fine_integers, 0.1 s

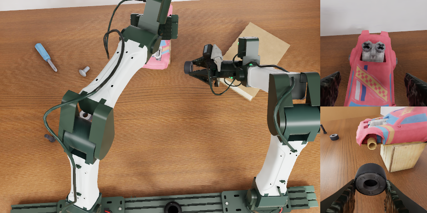R 430 -94 85, 24 92 -30, 96 -27 -6, 43. L 547 23 186, 75 -10 -65, -12 -99 2, 91. Camera 16 28 886, 33 -1 -94, -5 -100 -1
42974,-9385,8533,-16664,-12057,-11697,4310,54682,2263,18593,27916,-1477,12718,9120

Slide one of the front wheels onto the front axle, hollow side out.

43630,-7865,9515,-15695,-12603,-11882,3240,54684,2280,18587,27912,-1480,12715,9182
